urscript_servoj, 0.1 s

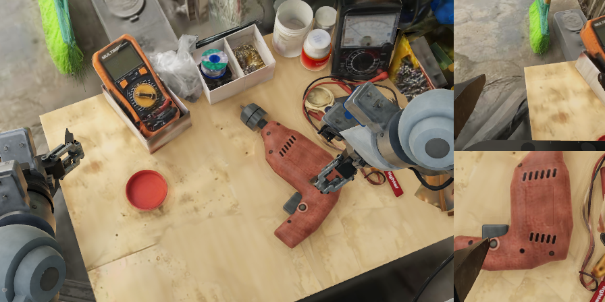R joints -12 16 -53 126 100 -41 35, 350 -208 110, 29 19 -94, 46 -89 -4, 101. L joints 52 -37 1 -119 -72 35 -41, 540 220 202, 80 -10 -59, -14 -99 -3, 101. Camera 124 73 1014, 32 -14 -94, -39 -92 0
servoj([-0.2071, 0.2748, -0.9224, 2.1999, 1.7419, -0.7193, 0.6125]) # right
rq_move(0) # right
servoj([0.9006, -0.6471, 0.0158, -2.0851, -1.2552, 0.6053, -0.7227]) # left
rq_move(0) # left

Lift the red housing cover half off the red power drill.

servoj([0.2093, 0.3839, -1.3286, 2.1207, 1.8820, -0.7248, 0.6669]) # right
